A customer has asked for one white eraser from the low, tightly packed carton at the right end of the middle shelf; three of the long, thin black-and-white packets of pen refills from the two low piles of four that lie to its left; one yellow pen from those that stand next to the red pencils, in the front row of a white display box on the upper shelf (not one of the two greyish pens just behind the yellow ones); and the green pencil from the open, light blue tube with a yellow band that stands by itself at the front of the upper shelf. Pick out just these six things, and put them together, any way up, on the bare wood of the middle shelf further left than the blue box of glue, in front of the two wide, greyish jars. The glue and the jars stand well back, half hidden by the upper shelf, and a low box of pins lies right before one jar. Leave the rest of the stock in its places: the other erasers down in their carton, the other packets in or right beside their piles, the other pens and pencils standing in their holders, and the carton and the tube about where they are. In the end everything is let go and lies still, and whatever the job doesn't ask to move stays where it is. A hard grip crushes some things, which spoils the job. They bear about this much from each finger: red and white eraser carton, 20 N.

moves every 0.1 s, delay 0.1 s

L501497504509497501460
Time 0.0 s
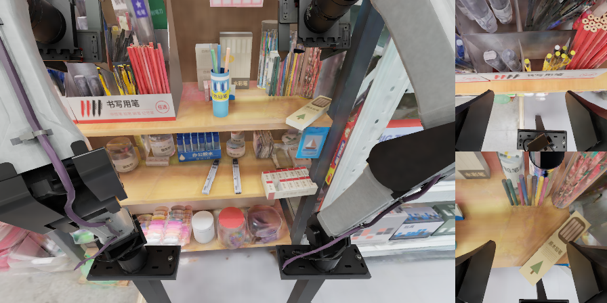C539 R542537383500554584600500500087 L429535361497552585600502503087

L501495507518494503460
L499497513525491503460
L499488514533488504476
L493483522531487503483
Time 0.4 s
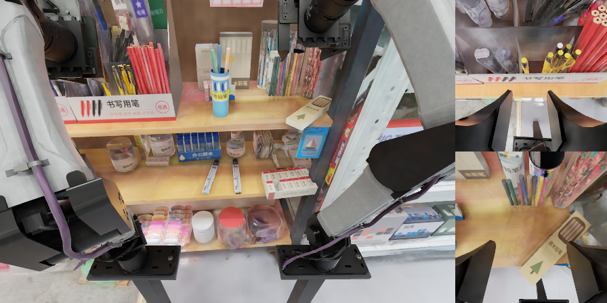C539 R542537383500554584600500500087 L431542363494546589600501506036

L488481530527488501495
L482484538518489500500
L482491539511491499500
L487488527509493500500
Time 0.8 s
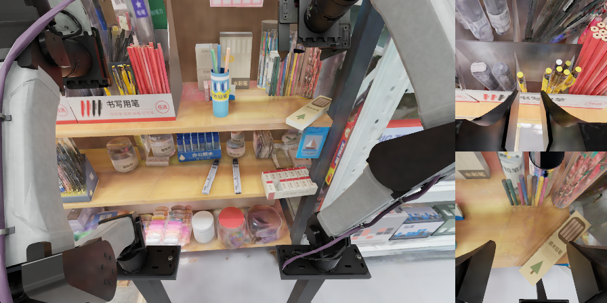C539 R542537383500554584600500500087 L430543370488529595599501512025

L491488518507495500500
L495491505505497500500
L498493498503498500500
L499494497503499500500
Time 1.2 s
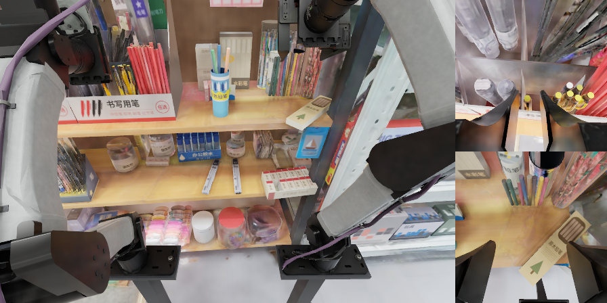C539 R542537383500554584600500500087 L428543375485528595599501515025

L500494497503499500500
L500494498503499500500
L500494498503499500500
L500494498503499500500
L499494497503499500500
L499494497503499500500
L500494498
L500495499
L500495499
L500495498
L500495498
L500495499
L500495499
L500495499
L500495499
L500495499
L499495498503499500481
L499495498503499500481
L500495499502499500490
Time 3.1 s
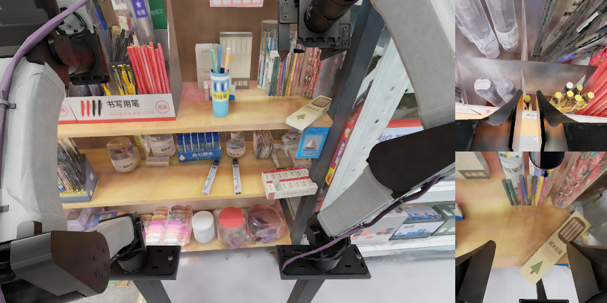C539 R542537383500554584600500500087 L428543375485528595599501515012

L499496500
L499495499
L499494498503499500500
L500494498
L500494498
L500481497501499499500
L501467494
L502446493
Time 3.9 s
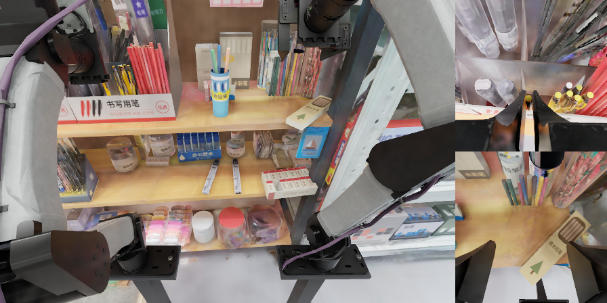C539 R542537383500554584600500500087 L428541374485527595599501516008

L501440493
L501453494
L501469494496499498500
L506489475495500498500
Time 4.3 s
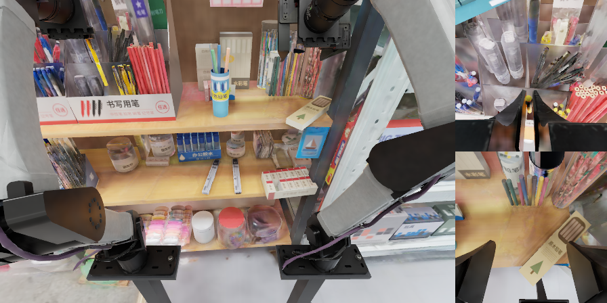C539 R542537383500554584600500500087 L428520374484522596599502516008

L511496455498501499500
L503530452493493490500
L499552452491487481500
L490570467491480476500
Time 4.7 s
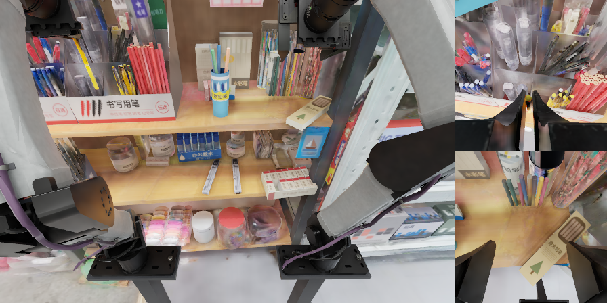C539 R542537383500554584600500500087 L426522364477527594597498524008

L481574480492474473500
L478576490495472471500
L476572489499468472500
L474568488503465474500
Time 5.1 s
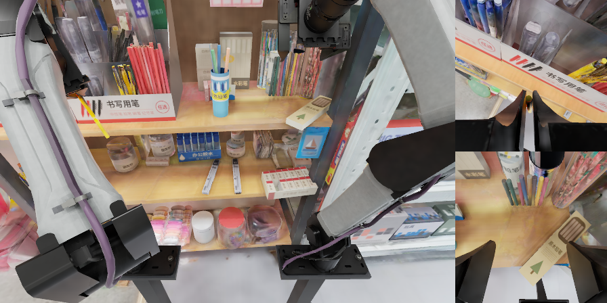C539 R542537383500554584600500500087 L422545357466545583587481546008

L474565490506465476500
L472565496508465477500
L472566500510466477500
L475564510516468475500
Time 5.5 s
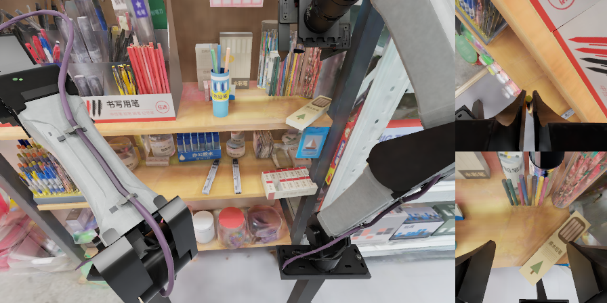C539 R542537383500554584600500500087 L414576352454562564551460576008

L477562518520468473500
L478558525523466470500
L478554529525464467500
L479547532526463466500
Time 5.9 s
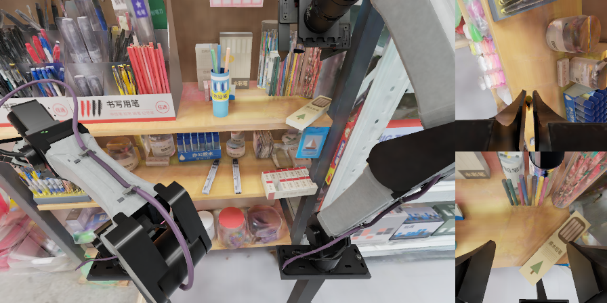C539 R542537383500554584600500500087 L408603354456571554508443582008

L483544534527463465500
L481544535525461468500
L478546535522459471500
L478542532518467479500
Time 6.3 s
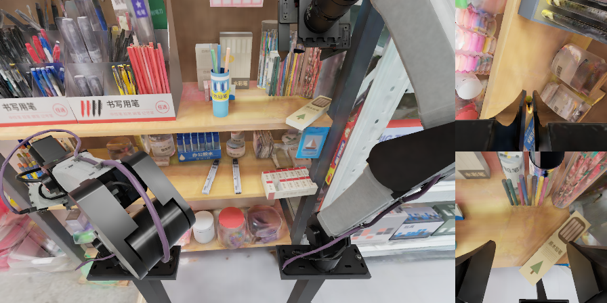C539 R542537383500554584600500500087 L405622359462578550461437568008

L477535529514475488500
L477522523512483498500
L478511522511490504500
L484503514508494505500
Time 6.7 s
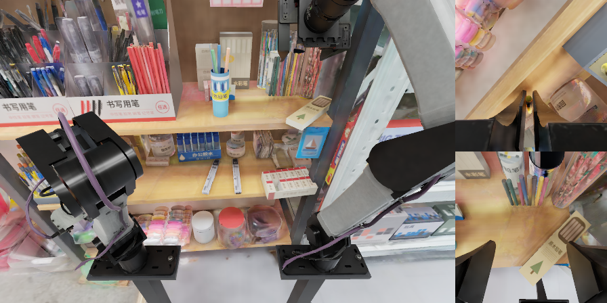C539 R542537383500554584600500500087 L402640366468581548431445547008

L492503506503496503500
L499503500500499501500
L502503500
L502504500
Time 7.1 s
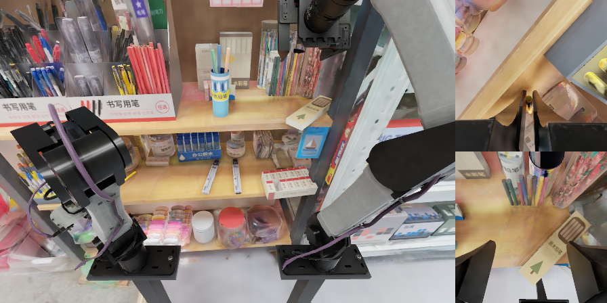C539 R542537383500554584600500500087 L399640369464578552432440542008

L502504499
L502504499
L503503499
L503504499
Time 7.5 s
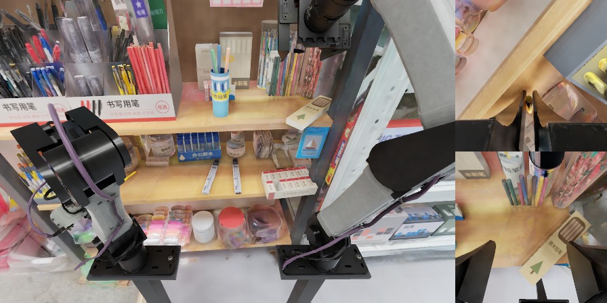C539 R542537383500554584600500500087 L398640369463577552432440542008

L503504499
L503504499
L503504499
L503504499
L502504499
L502503498
L502503498
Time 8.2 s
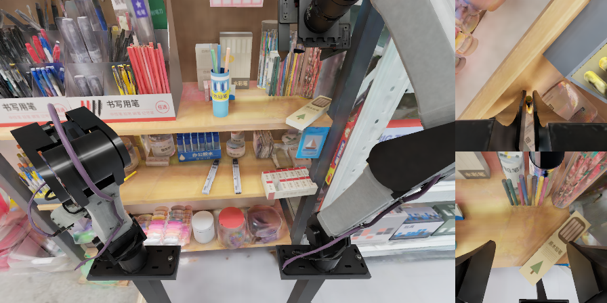C539 R542537383500554584600500500087 L399640369463577552433439542008

L502504498
L502504498499500499511
L502503498499500499511
L503504497498501498509
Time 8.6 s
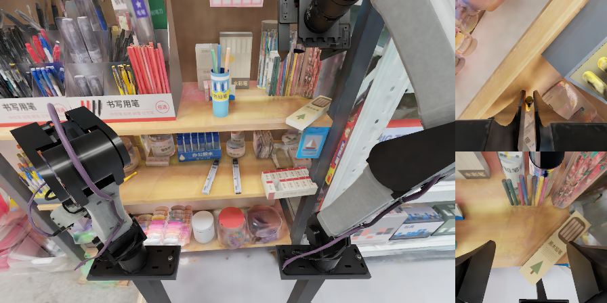C539 R542537383500554584600500500087 L398639370462576553433438541013

L505506495497501497500
L505506495497501497500
L505507495497501497500
L509498490499501498500
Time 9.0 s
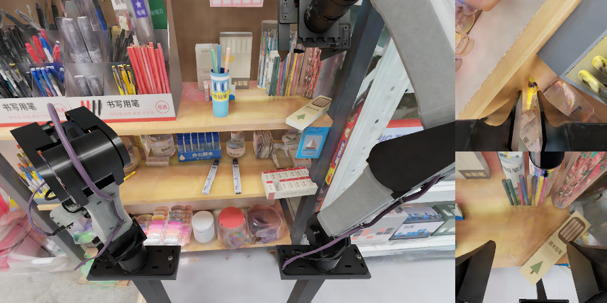C539 R542537383500554584600500500087 L398639370462576553433438541017

L512489486501501499500
L517473483499505504507
L519461483496508508507
L534453484490518512500
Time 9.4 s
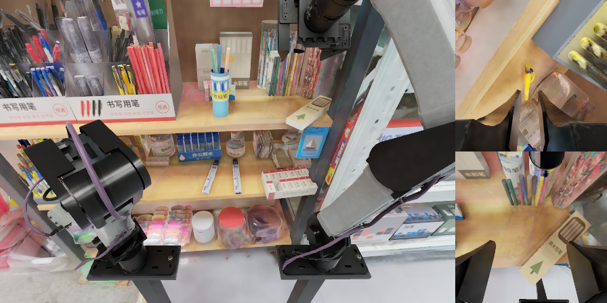C539 R542537383500554584600500500087 L400633367458572555437433540022

L545448484483526515500
L556446481480534520500
L559450474478536524500
L557459467479537527500
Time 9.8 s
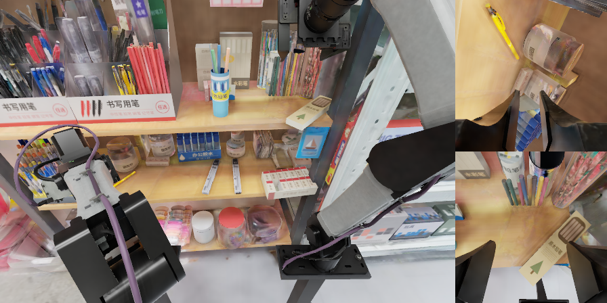C539 R542537383500554584600500500087 L412611368459566564466424556024

L552462466481537530500
L544464468485537531500
L538463471489538532500
L531463476493538532500
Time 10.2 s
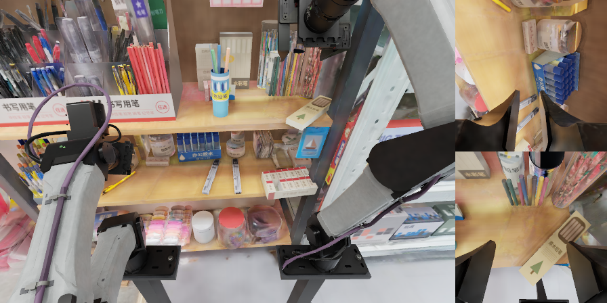C539 R542537383500554584600500500087 L432596362472562573516428567024

L529464480495539532500
L528461484500539532500
L527459487504540532500
L529449493512538530500
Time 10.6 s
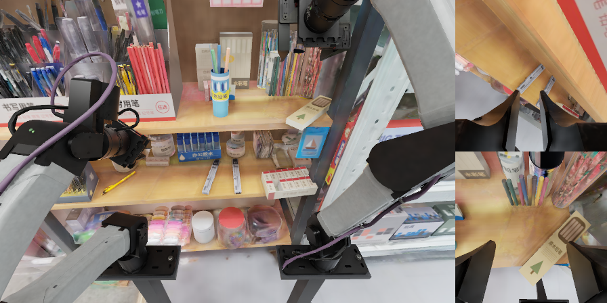C539 R542537383500554584600500500087 L447584358493556582563439547024

L532440498518537527500
L536434501523534526500
L536431504526530525500
L538426508529523522500
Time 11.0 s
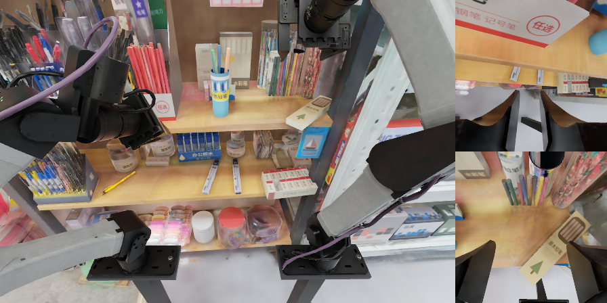C539 R542537383500554584600500500087 L463569355522545587589455501024

L536422512531516519500
L535421515531506516500
L534420517531499513500
L528424526527491508500
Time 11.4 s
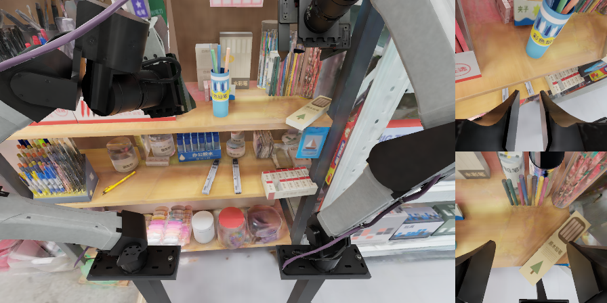C539 R542537383500554584600500500087 L478552356537530588592475470024

L521428534523485505500
L512442534517488501500
L506453531512494498500
L499469520507498498500
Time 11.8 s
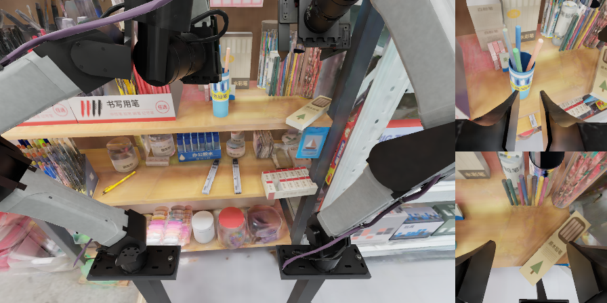C539 R542537383500554584600500500087 L493536365529513595596493472024

L495471508505501496500
L497483500503502498500
L497497498501502502500
L496499498501501503500
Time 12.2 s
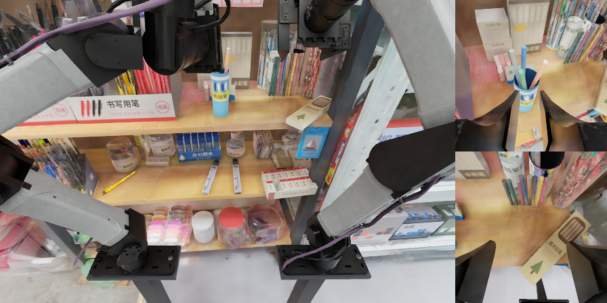C539 R542537383500554584600500500087 L492532369526510596597493475024

L496499499
L496499499
L496499499
L496498499
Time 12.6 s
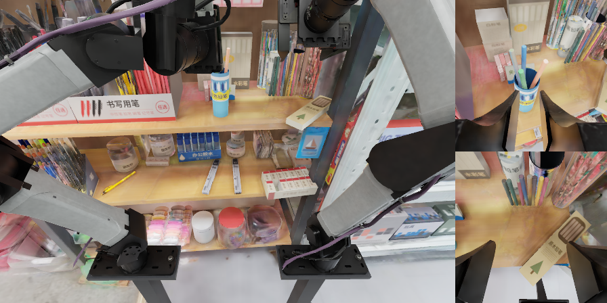C539 R542537383500554584600500500087 L492532369526510596597494475024

L496498499
L496497499
L496497499
L496497499
L496497499
L496497499
L496497499
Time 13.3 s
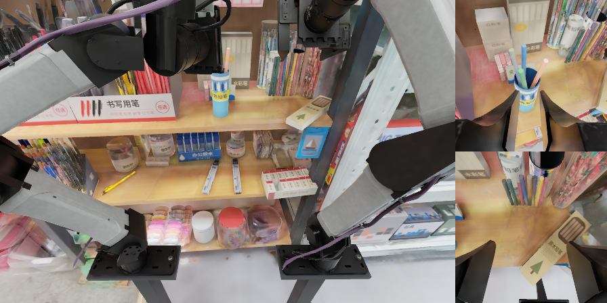C539 R542537383500554584600500500087 L492533369526510596597495475024

L497497499
L490490504502502496500
L484482508504503491500
L491487516504503492500
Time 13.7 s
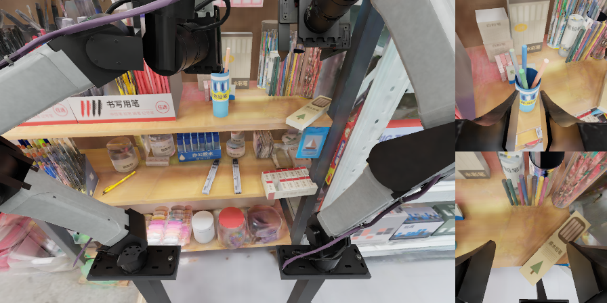C539 R542537383500554584600500500087 L491532370526510596597495475024

L505494519502504495500
L516500519501505499500
L518503518501505500500
L513500512501505500500
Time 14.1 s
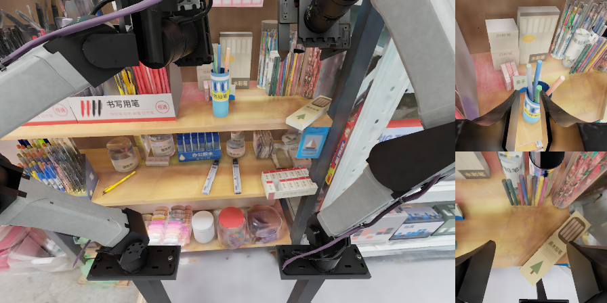C539 R542537383500554584600500500087 L488530375525507597596490475024

L510500507501504500500
L504497501501502498500
L501498499500500499500
hold
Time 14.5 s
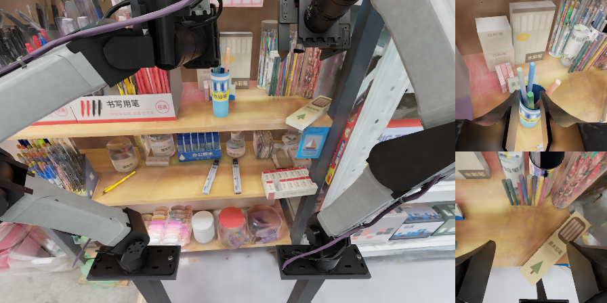C539 R542537383500554584600500500087 L491532377527509596596492474024

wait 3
L500499500500500499481
L500499500500500499482
L500499500500500499490
hold
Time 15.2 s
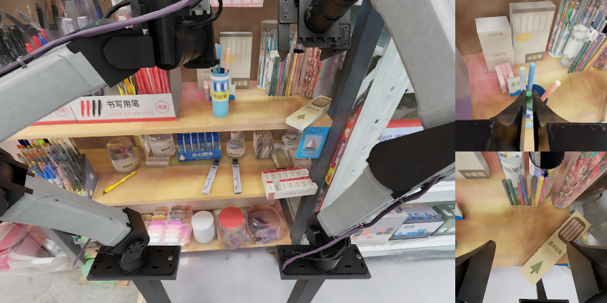C539 R542537383500554584600500500087 L491532377527509596596492474007

hold
hold
L499499500500500499505
hold
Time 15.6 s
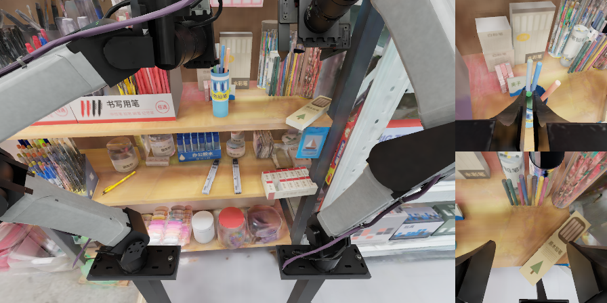C539 R542537383500554584600500500087 L491532377527509596596492474007

L495480497501499499500
L491461493501498498500
L487442489503498498500
L483436485504498500500
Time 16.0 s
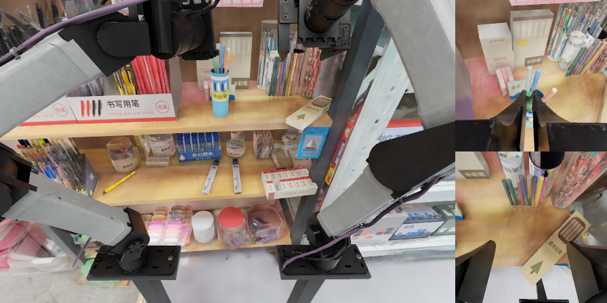C539 R542537383500554584600500500087 L491525377527507596596490473007

L474437478509497498500
L467438472513496496500
L469453475512495498500
L471458481511494497500
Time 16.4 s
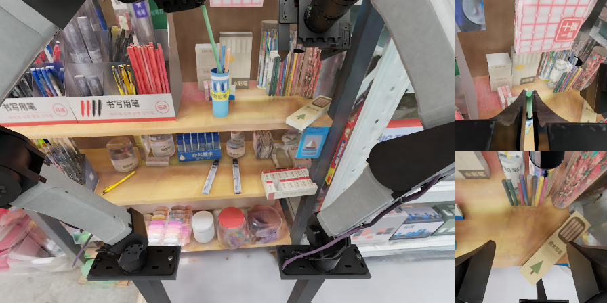C539 R542537383500554584600500500087 L487504369529496596595486471007

L469475482507494499500
L469493479503495502500
L461519477500501507500
L453540479498506512500
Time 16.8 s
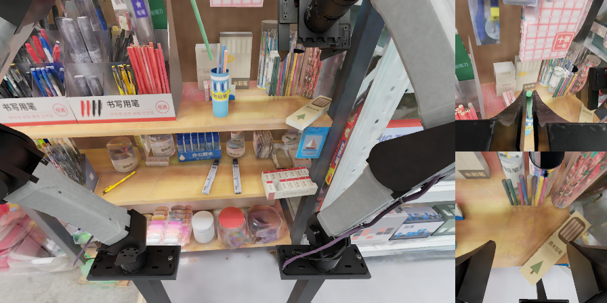C539 R542537383500554584600500500087 L481498361529489595594487469007

L448558487493505509500
L451570491488503506500
L462580493482499501500
L476587491476497498500
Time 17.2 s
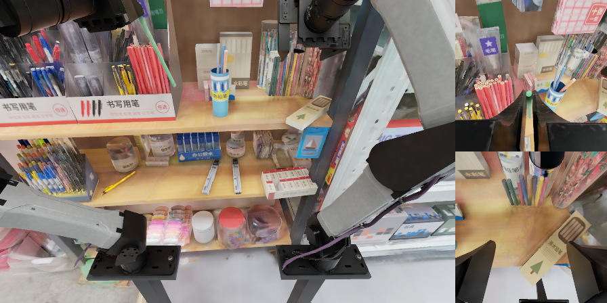C539 R542537383500554584600500500087 L459512357527494596595487472007

L484590489473494494500
L479589488472489490500
L473588489472480486500
L468586490473473483500
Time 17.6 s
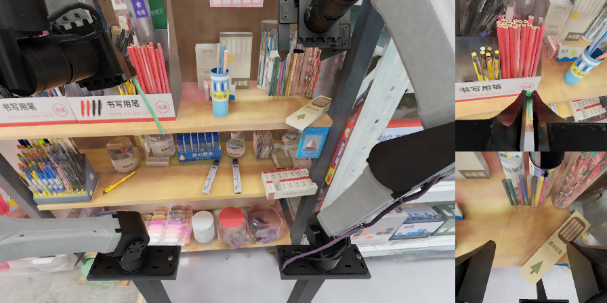C539 R542537383500554584600500500087 L451537356515516598597478489007

L467585491474468479500
L468584491476466476500
L472574496483467471500
L483563503492471468500
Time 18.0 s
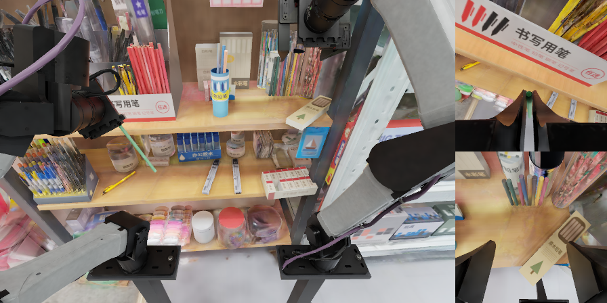C539 R542537383500554584600500500087 L434565354474542587584466542007

L492554511500475466500
L492549516505473466500
L481549517507465465500
L477550519508463465500
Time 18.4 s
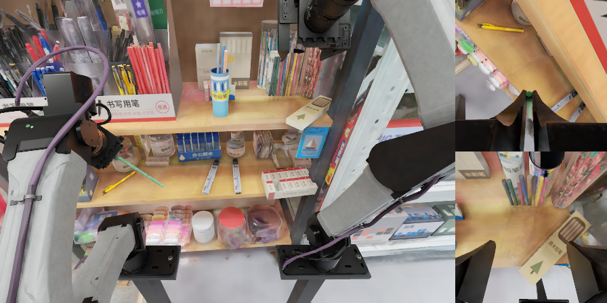C539 R542537383500554584600500500087 L426587354460561568549451572007

L475549521512462465500
L474547522515462465500
L474546523520462466500
L472544524523461467500
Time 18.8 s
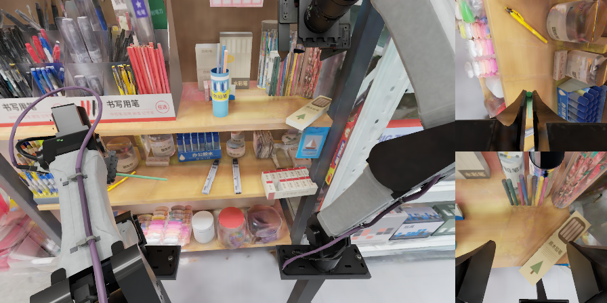C539 R542537383500554584600500500087 L417607356457574552496441580007

L471547526525462468500
L470548528527463470500
L474543528525471478500
L477533527522479487500
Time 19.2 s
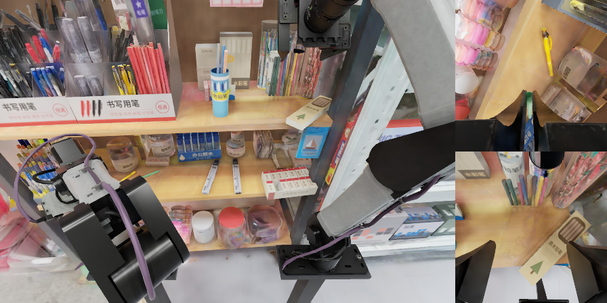C539 R542537383500554584600500500087 L410628359463581545445442560007

L479518526518488497500
L479510523514493503500
L484500518511496505500
L489495511508498505500
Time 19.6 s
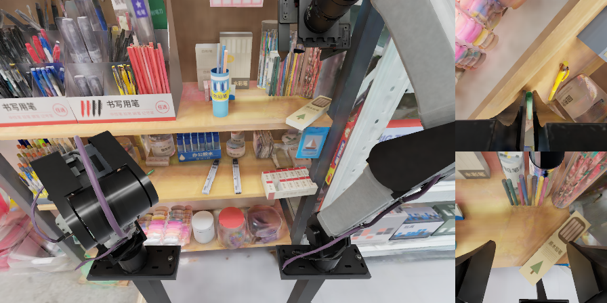C539 R542537383500554584600500500087 L406640363465581548432443546007

L497497504505499502500
L501500501503500499500
L503502499
L503502499
